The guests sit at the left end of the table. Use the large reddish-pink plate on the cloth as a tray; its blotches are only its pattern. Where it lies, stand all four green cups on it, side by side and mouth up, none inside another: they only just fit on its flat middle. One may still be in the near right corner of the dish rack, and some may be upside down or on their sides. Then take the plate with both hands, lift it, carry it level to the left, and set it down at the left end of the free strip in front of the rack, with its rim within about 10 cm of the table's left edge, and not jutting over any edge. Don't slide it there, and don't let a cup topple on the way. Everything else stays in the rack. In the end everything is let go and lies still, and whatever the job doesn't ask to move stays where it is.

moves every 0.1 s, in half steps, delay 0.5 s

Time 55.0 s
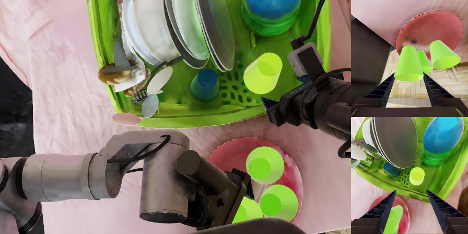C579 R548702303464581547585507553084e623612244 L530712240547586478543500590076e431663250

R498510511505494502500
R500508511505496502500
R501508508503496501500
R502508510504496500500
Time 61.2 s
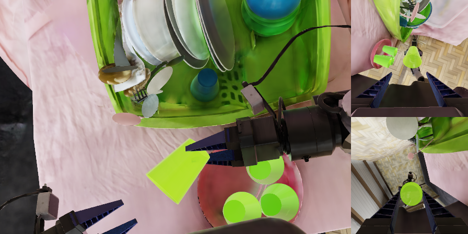C579 R502690268402519492520594473055e620649245 L478690244586505551485407534100e408660152

R493506494497502503490e495520487
R493506494e497522486
R493506494496500501490
R497504497
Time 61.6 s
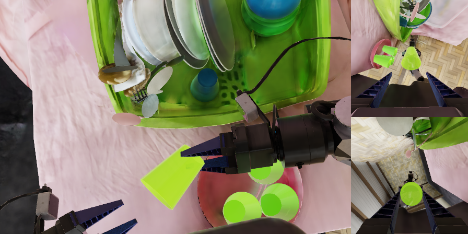C579 R500692266401515492517593468055e619653243 L478690244586505551485407534100e408660152

hold
hold
hold
hold
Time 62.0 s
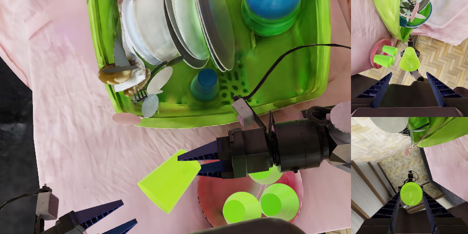C579 R499694264401513492515593466055e619656242 L478690244586505551485407534100e408660152

L520502512
L536502522
L540496521
L534496515502500499500
L520498507
L516498509
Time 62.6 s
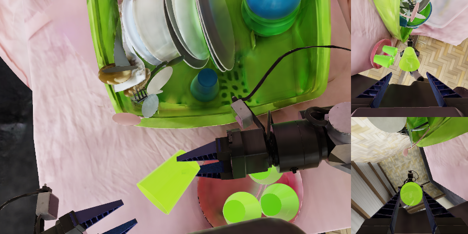C579 R498694264401513492515593465055e618657242 L479691245585506552486407534100e408660152

L517500511
L516500509
L514500508
L514500508
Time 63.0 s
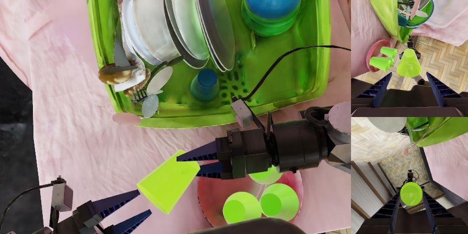C579 R498694264401513492515593465055e618657242 L485691248585506552486407534100e408663155

L513500506
L511500506
L511498506
L508498503
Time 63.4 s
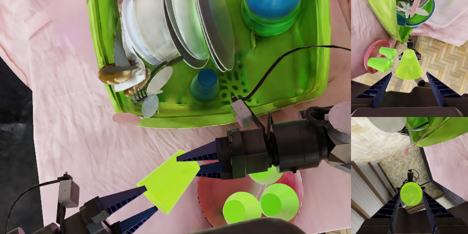C579 R498694264401513492515593465055e618657242 L488691250585506552486407534100e408665157

L505498502500500500460
L503500501500500500460
L502500499500500500460e507506495
L502500499500500500460
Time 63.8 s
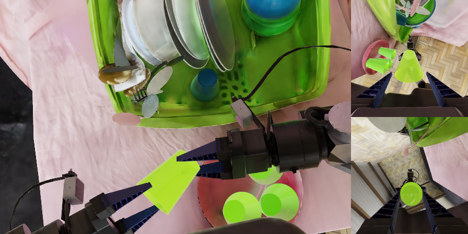C579 R498694264401513492515593465055e618657242 L490691252585506552486407534100e408667158

L502498499500500500460
L502498499500500500460
hold
hold
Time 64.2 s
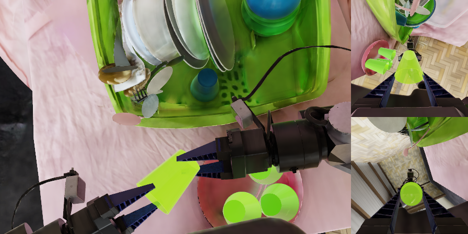C579 R498694264401513492515593465055e618657242 L490691252585506552486407534076e408667159

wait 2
R500500500501500502529
R500500500501500502529
R500500500498502501524
R501500502500502500506
hold
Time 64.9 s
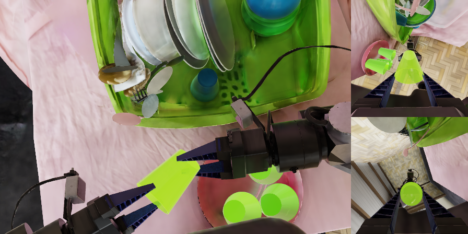C579 R498694264401513492515593465055e618657242 L490691252585506553486407534076e408667158

hold
hold
R523500510
R547500523
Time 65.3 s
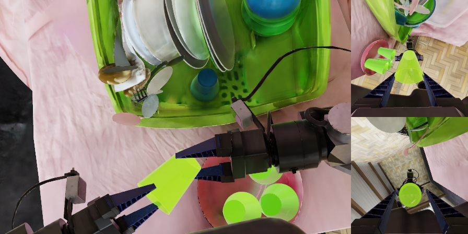C579 R498694264401513492515593465083e618657241 L491691252585506552486407534076e408667158

R566506526505498490500 L487500494496500501490
R570506520511496483500 L475500486491500504490
R562504517511496483500 L475500484491502505490
R562504506514494480500 L490502502484502508490
R568502498517492476500e521436483 L503506518475504512490
R553500493513492482500e515450484 L509500518483506511490
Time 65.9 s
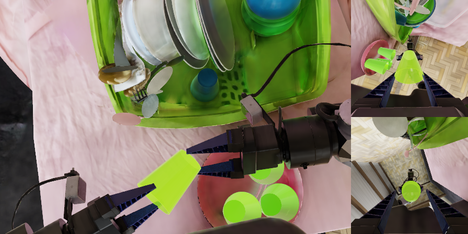C579 R505694266401514492516593466083e620654240 L490691252585506552486407534076e408667158

R554500494513494482460 L511500517483506513490
R565500492517492476460 L512504519473506514490
R545500494513494482467 L509500514485506510490
R543500494512492480486 L511502513485506512490
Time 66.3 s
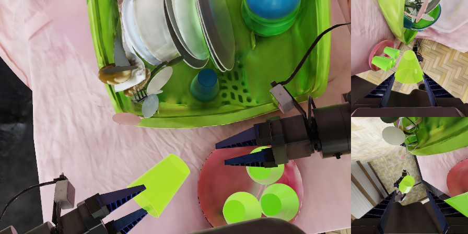C579 R519695268405529490530592476083e624640240 L486692251584517551490412546076e402660160

R562502493518490474495 L513506517472506517490
R542502497513494482500 L509498514485508512490
R541504491508494482500 L511500511487508511490e496478562
R561502492516492475500 L516510513474508516490
